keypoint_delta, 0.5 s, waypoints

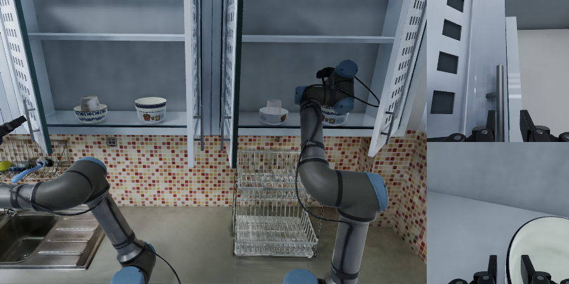R 515 338 1374, 2 61 79, 98 -17 10, 28. L -653 299 941, 88 -47 1, 2 0 -100, 28. Camera 1057, 0 37 93, 100 0 0

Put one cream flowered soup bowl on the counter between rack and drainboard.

R500509507527495502473504496 L500500500500500504500500495
